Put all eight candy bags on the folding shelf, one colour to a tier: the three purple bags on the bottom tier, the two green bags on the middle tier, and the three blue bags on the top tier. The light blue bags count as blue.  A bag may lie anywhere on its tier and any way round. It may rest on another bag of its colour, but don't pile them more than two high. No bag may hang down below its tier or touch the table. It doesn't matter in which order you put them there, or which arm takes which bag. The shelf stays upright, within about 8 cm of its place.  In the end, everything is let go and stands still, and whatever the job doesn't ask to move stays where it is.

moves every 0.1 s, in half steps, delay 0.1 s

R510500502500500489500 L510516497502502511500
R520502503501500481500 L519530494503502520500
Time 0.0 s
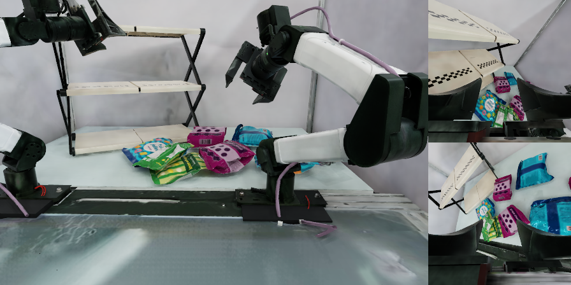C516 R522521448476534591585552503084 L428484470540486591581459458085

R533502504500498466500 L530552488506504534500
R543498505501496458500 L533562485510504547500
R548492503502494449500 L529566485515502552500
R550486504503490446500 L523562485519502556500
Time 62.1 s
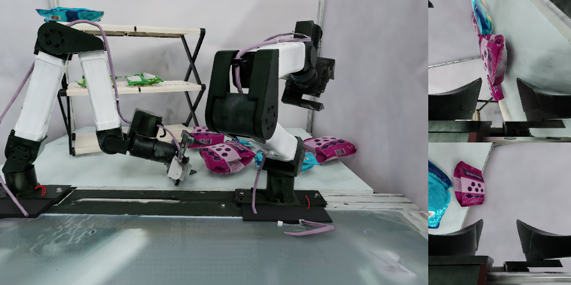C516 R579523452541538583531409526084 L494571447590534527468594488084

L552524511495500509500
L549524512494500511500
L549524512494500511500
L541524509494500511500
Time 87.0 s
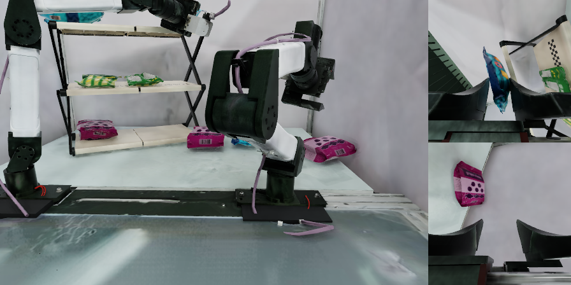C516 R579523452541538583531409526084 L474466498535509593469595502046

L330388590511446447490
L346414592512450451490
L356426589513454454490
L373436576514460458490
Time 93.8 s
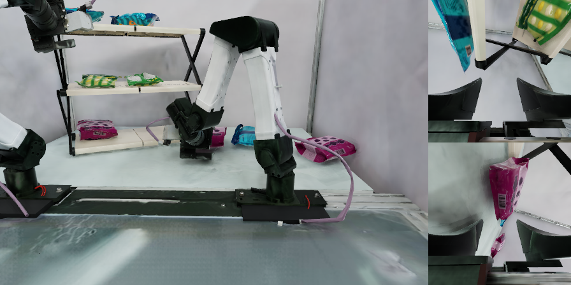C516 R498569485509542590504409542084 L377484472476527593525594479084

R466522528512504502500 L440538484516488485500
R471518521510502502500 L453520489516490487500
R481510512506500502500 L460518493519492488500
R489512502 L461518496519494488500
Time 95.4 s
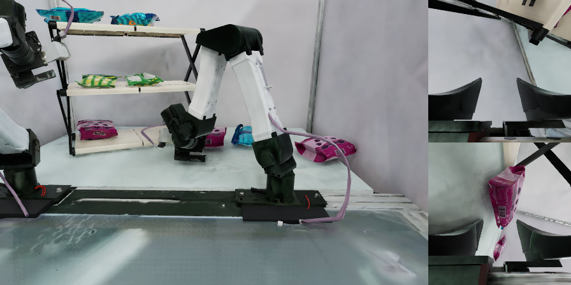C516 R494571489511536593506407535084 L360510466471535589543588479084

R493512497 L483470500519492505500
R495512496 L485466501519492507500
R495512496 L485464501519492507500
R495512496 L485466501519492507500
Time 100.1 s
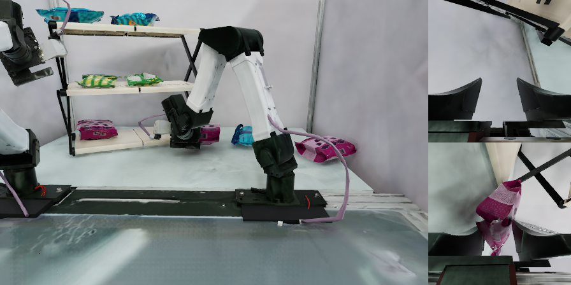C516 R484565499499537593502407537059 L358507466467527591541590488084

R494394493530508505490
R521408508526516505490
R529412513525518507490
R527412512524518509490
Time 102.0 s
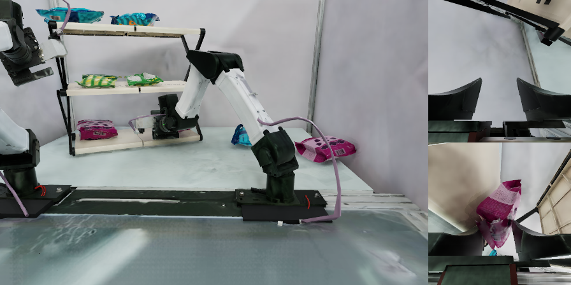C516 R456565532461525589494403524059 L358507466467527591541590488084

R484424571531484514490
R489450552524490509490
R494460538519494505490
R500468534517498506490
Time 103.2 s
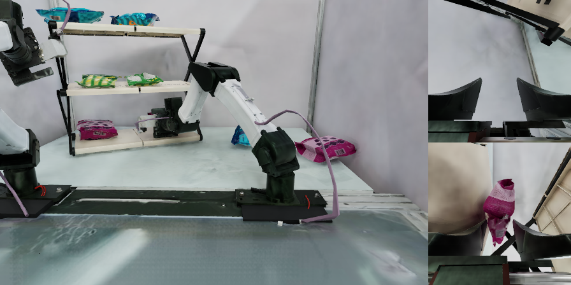C516 R451563544449515585495401515065 L358507466467527591541590488084

R523514513496506499519
R524522511495506496513
R524526509493506495510
R525536507491506495500
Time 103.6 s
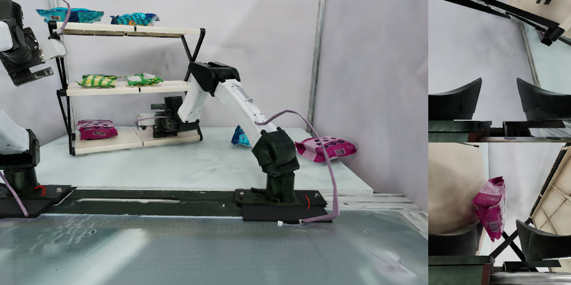C516 R450560544449512585497401512082 L358507466467527591541590488084

R525536507491506495500
R525536507491506495500
R525536507491506495500
R525536507489506494500
R525536507489506494500
R525536507491506495500
R525536507491506495500
R525536507491506495500
R525536507491506495500
R525536507489506494500
R538530484491506495500
R551524461493506495500
R564524437493506495500
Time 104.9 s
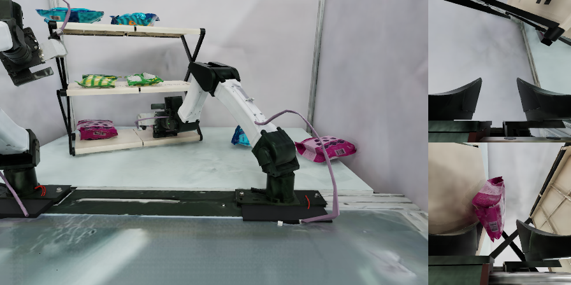C516 R451560544448510585498401511083 L358507466467527591541590488084

R572526420491508495500
R570526428489508496500
R578522433487516495500
R585514438487520495500
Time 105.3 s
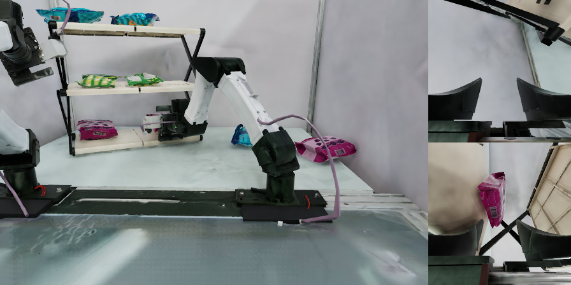C516 R458560533448510585497401510083 L358507466467527591541590488084

R589502439487524495500
R599492447489530496500
R605486458488536498500
R610484462490540498500
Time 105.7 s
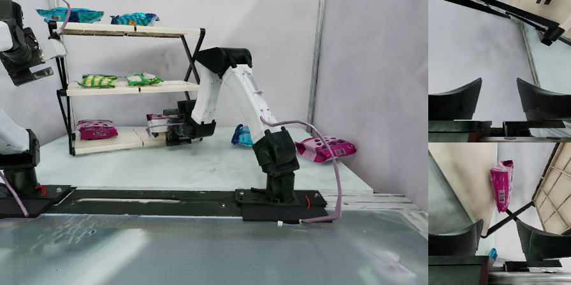C516 R468563524453517587495402517083 L358507466467527591541590488084

R617486467490542498500
R619474472496542499500
R618464476500542500500
R620462476501542503500
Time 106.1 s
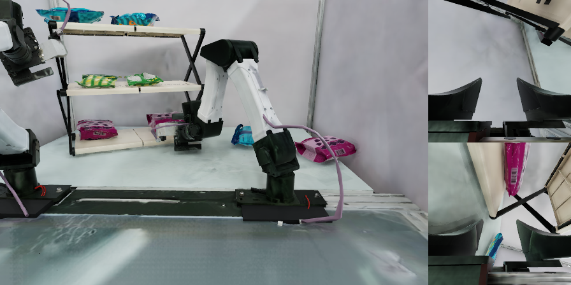C516 R480568517466527590494404527084 L358507466467527591541590488084

R623468473501542503500
R622474471499542502500
R621476468500542500500
R619476468500542500500
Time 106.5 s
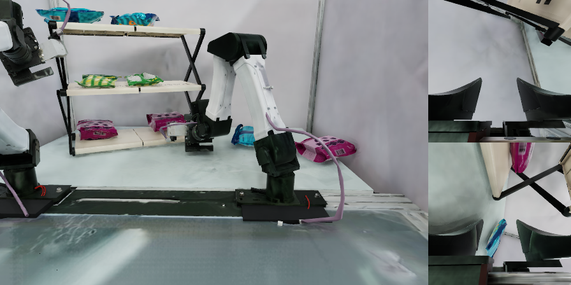C516 R494569512480532593497405532084 L358507466467527591541590488084

R618476465500540500500
R618480465500540500500
R609480466500538500500
R599482471502534501500
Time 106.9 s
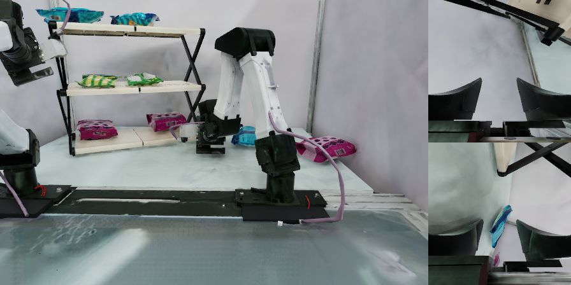C516 R507570507493536593500407536084 L358507466467527591541590488084

R584480474503530499500
R565478481504524500500
R556486487503522499500
R552490492503522499500
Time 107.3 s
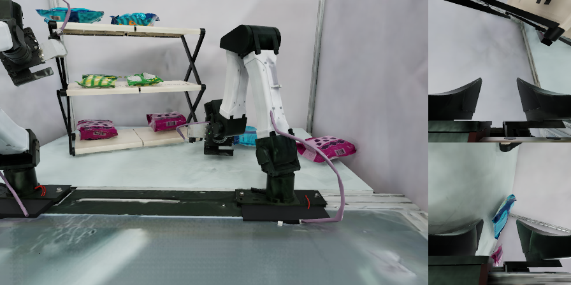C516 R515571504501538593504407538084 L358507466467527591541590488084

R554496492503522499500
R555500491501520498500
R550504491501520496500
R548508490500518496500
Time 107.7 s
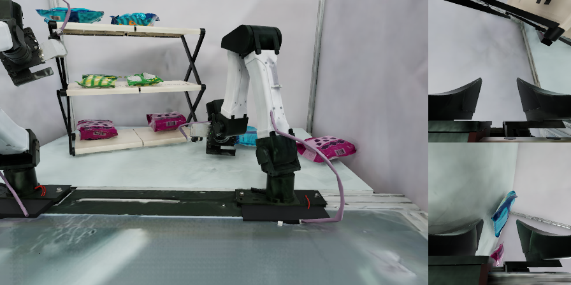C516 R518571505504537593506407537084 L358507466467527591541590488084

R547512488500518496500
R549514488498518495500
R545514487496516494500
R542516486496514494500
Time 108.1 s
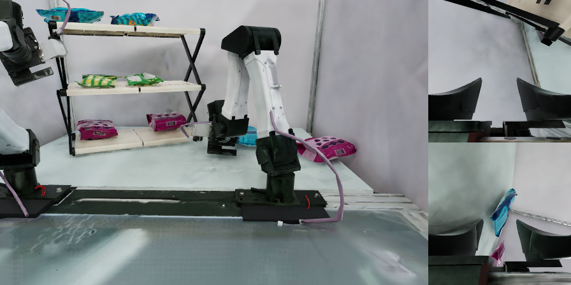C516 R520571505506536593508407535084 L358507466467527591541590488084

R540516485494514493500
R538516484494512493500
R538516484494512493500
R538516484494512493500
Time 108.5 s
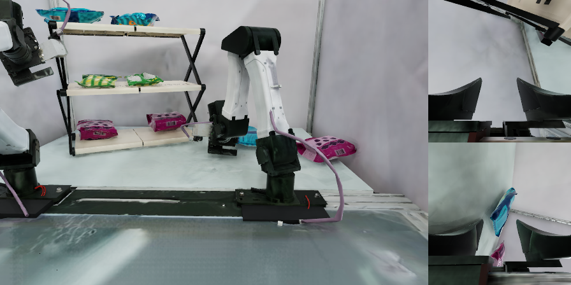C516 R520571505507535593509407534084 L358507466467527591541590488084

R536516484494512493500
R536516484492512493500
R536516484492512493500
R534516483492512493500
R536516484492512493500
R536516484492512493500
R536516484492512493500
R536516484492512493500
R536516484492512493500
R534516483492512493500
R528516483494508493500
R519514484493506495500
R514514486493504495500
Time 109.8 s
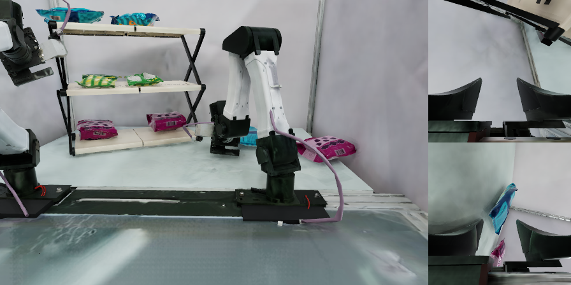C516 R523571505511535593509406534083 L358507466467527591541590488084

R511514487493502495500
R511514487493502495500
R509514486493502495500
R512514502491502495500
R515514518491502495500
R516514536493502495500
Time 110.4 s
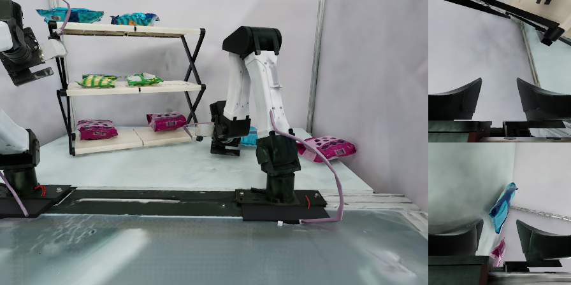C516 R524571505512535593509406534083 L358507466467527591541590488084

R514514548493500495500
R503514555494496498500
R497514554494494498500
R492514555494492500500
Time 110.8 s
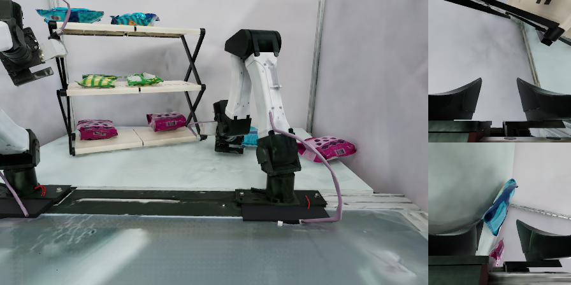C516 R528571511517535592509406533083 L358507466467527591541590488084

R490514556494490500500
R490514550494490500500
R488514544493490502500
R487514529493490502460
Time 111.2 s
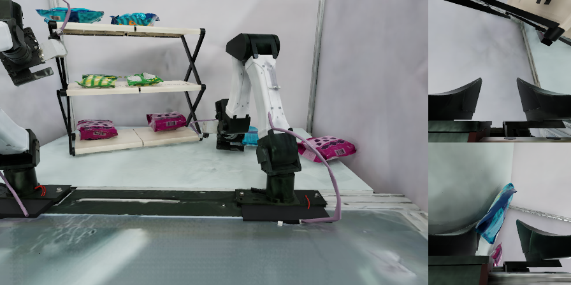C516 R530571519518535592509406534083 L358507466467527591541590488084

R485514518493490502460
R482506513497492503460
R482478519507494505460
R482476519509494504460
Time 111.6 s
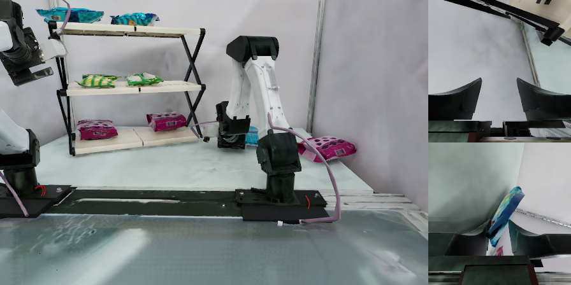C516 R530576519516541590507409540041 L358507466467527591541590488084

R482476521509494505462
R482476521509494505463
R482474521511494506463
R482476521511494506463
R482438521515494506490
R481402523521494506490
R479356526530494505490
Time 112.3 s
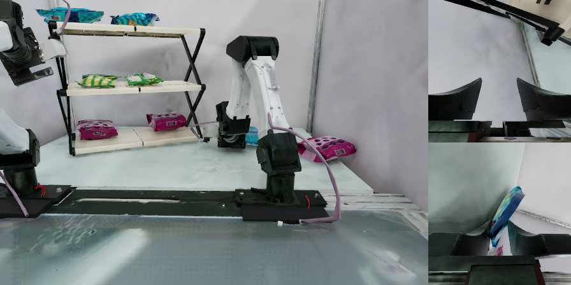C516 R530576519516542589506409541038 L358507466467527591541590488084

R478310530540494507490
R477282534547492507466
R478264537551492506471
R479286539553494507473
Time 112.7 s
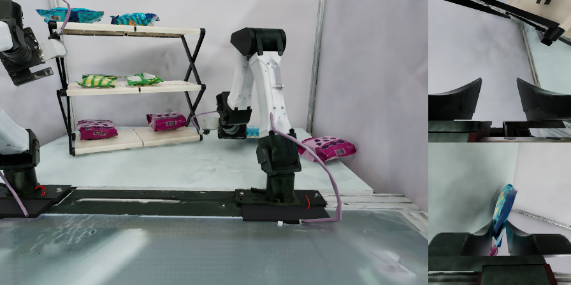C516 R530567518515542589506409542028 L358507466467527591541590488084

R480310542551496506473
R479338544550496504474
R481354540545496504490
R482356538545496504490
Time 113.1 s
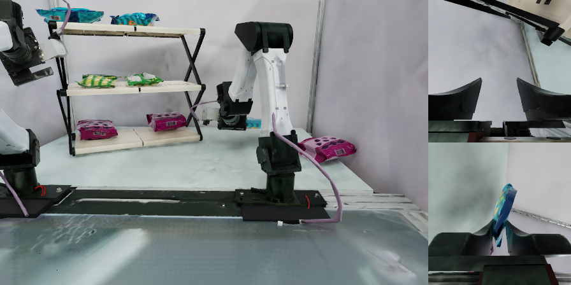C516 R529560518514540590506408540028 L358507466467527591541590488084

R481352540547496505490
R480350542549496506490
R480348542552496504490
R482346542552496504490
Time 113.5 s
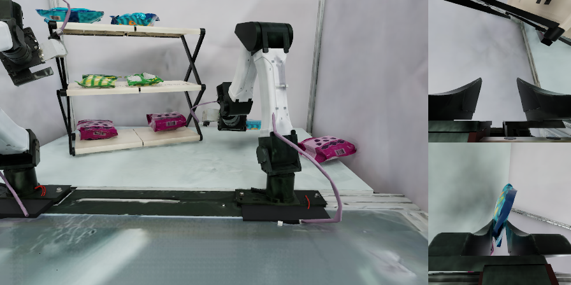C516 R529561518514542590506409541028 L358507466467527591541590488084

R482346542552498504490
R480310548555494506490
R477272551557490507490
R476226557561486508490
R473184560567484510490
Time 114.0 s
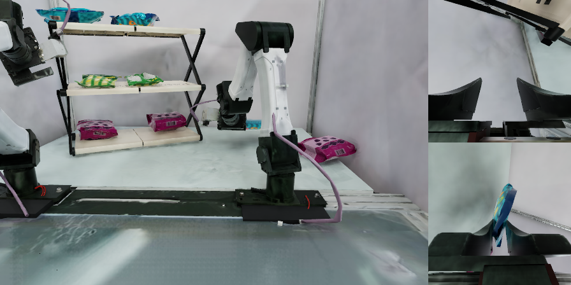C516 R529559519512543590505410542027 L358507466467527591541590488084

R475164557571482510490
R475168548570482507490
R475182533564480505490
R476194525561478503490
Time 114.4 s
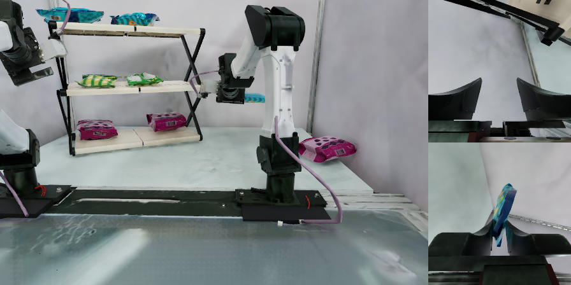C516 R526532526505532595507405531027 L358507466467527591541590488084

R475194514559478503490
R474182507561476503490
R471170498565476503490
R470160489569474504490
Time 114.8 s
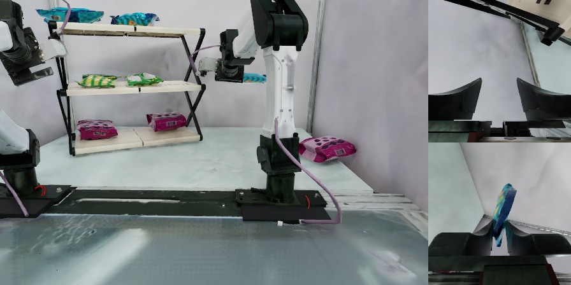C516 R523513530497529596506404529027 L358507466467527591541590488084

R466158477570472503490
R461160468570470503490
R447170459568468500490
R432184453568466500490
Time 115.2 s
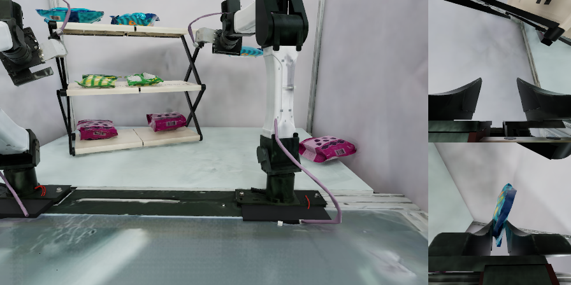C516 R519487532486520597506402521027 L358507466467527591541590488084

R402220453563462498490
R377258452557460496490
R346302449549456495490
R332326446545456493490
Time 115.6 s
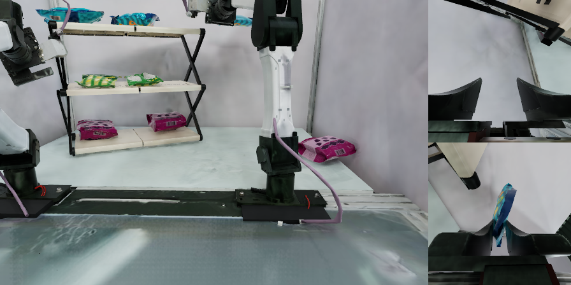C516 R508463531474509596504401511027 L358507466467527591541590488084

R335344445544460497490
R345352446543464499490
R358362451546468502490
R369370455545472506490
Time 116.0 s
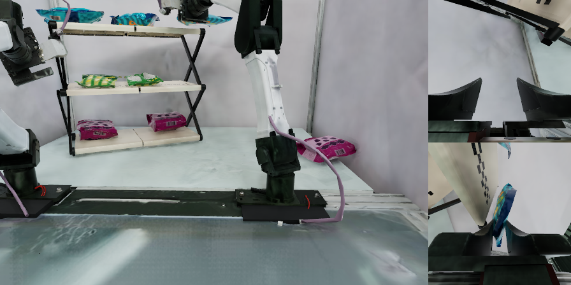C516 R480463530456515588496401515027 L358507466467527591541590488084

R405392462540478507490
R435408469535484509490
R466412472533488508490
R474432479527490508490
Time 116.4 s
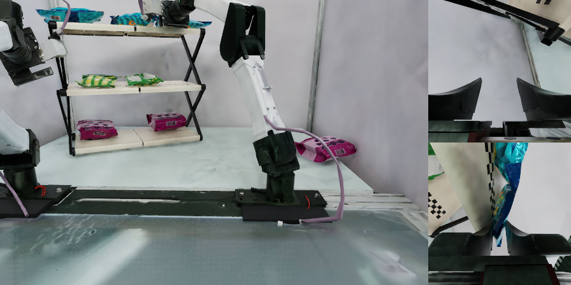C516 R465467530448518584491402516027 L358507466467527591541590488084

R471440481527490508490
R470448482525490507490
R472448479523490507490
R472448479521488508490
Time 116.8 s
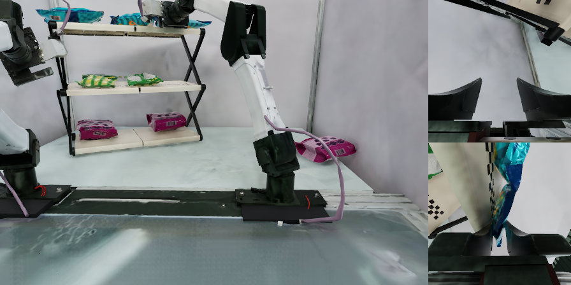C516 R465467530449516584490401513026 L358507466467527591541590488084

R470460482515488506490
R468470484511488504490
R467478486509488504514
R466486487507488503505
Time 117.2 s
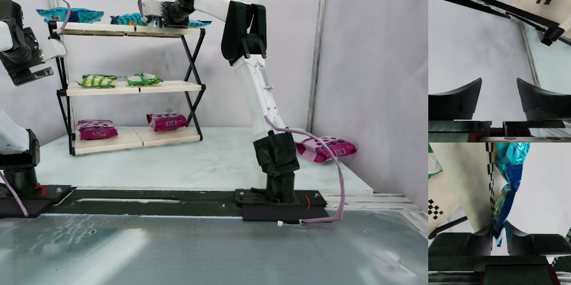C516 R465467530449516585490401513026 L358507466467527591541590488084

R464488487506488502515
R464500489502488501508
R464498487502488501519
R466506489500488500513
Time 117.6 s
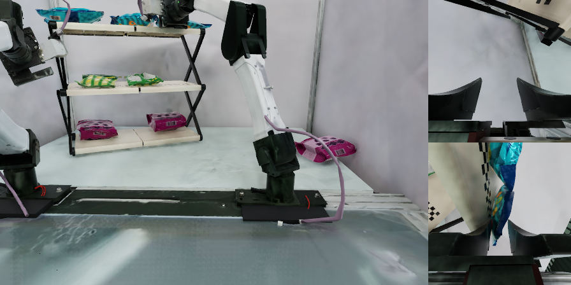C516 R464465530449513585491401510041 L358507466467527591541590488084

R466510489498488499509
R466518489497488497500
R466518489497488497500
R466518489497488497500
R464520489495488496500
R466518489495488496500
R466518489497488497500
R466518489496488499500
R466518489496488499500
R466518489496488499500
R466518489496490499500
R466518489494488498500
R484514464496490499510
R501510441498490499510
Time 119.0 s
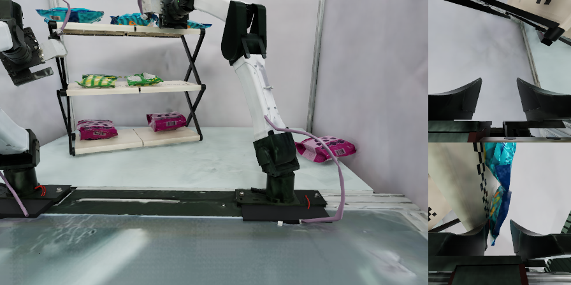C516 R464463530449511585492401508052 L358507466467527591541590488084

R500512442496490499508
R515512431494492498511
R526510435494494498510
R543510420494496498508
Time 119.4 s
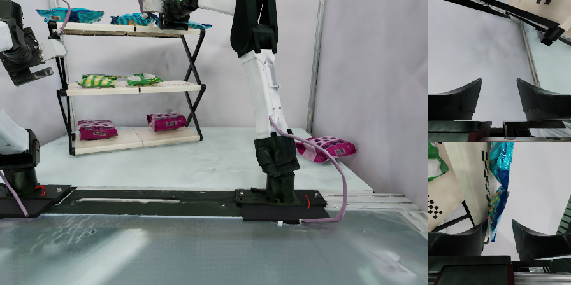C516 R466463522445509583493400506064 L358507466467527591541590488084

R535510434493498497500
R544522450493512497510
R558498460502524505509
R575480453507532509507
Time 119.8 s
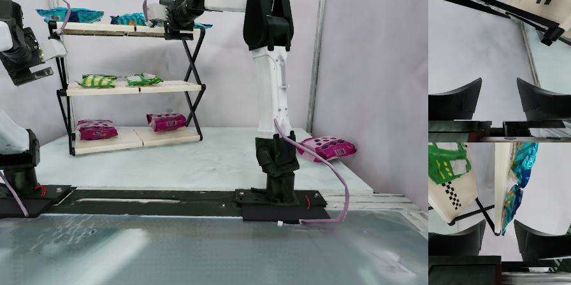C516 R469475515446522581486402517074 L358507466467527591541590488084

R593466458512540513507
R597472468514544514506
R596480476514546514505
R592482481516546514500
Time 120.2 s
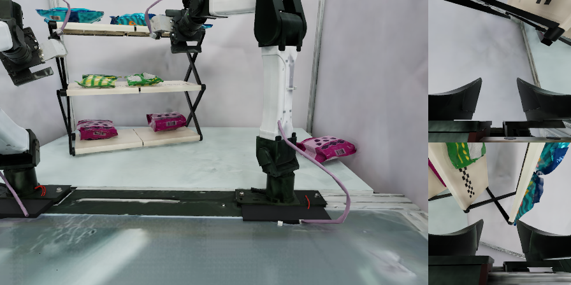C516 R479485510460529587485404525084 L358507466467527591541590488084

R590476482519546518500
R590474482523546519500
R571450486525536520500
R571450488525536520500
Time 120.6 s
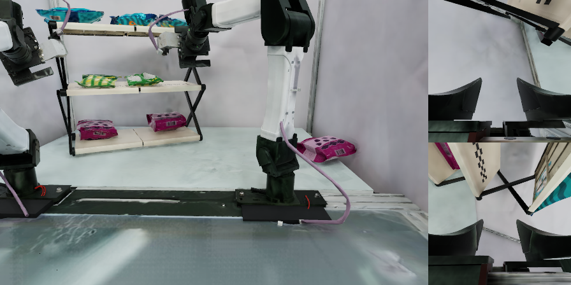C516 R490497508477534591486406531084 L358507466467527591541590488084

R574454489525538520500
R586474487523542519500
R573466489523536517500
R572466491523536517500
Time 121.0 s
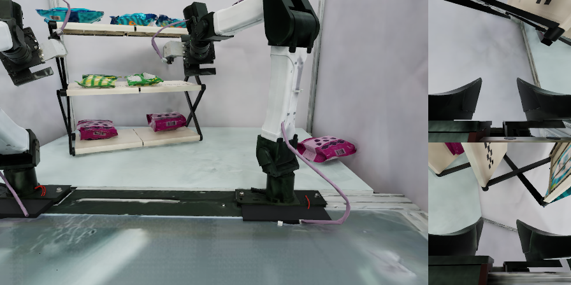C516 R497503506489535593490406534084 L358507466467527591541590488084

R577466493525540518500
R589480491525544518500
R576470492523538517500
R576472492524538515500
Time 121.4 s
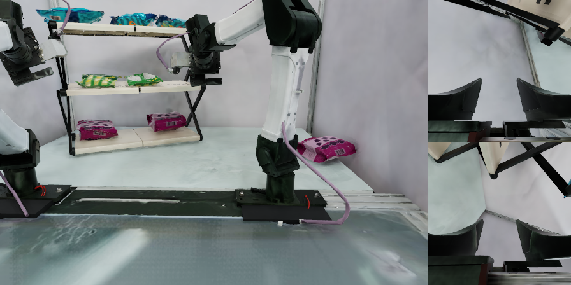C516 R505511505503536593494407536084 L358507466467527591541590488084

R576470492525540518500
R583488490524544515500
R571480492524538515500
R569482492525538514500
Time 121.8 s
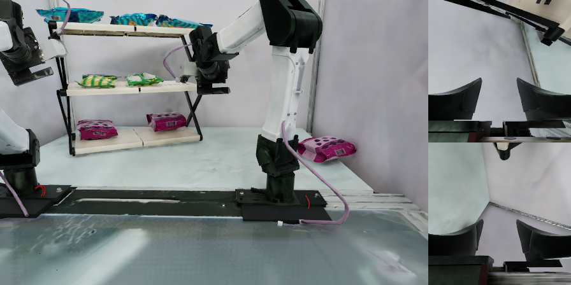C516 R513519503516536592500407537084 L358507466467527591541590488084

R571486492525540514500
R578502491523544513500
R566494495521538512500
R565500497521538512500
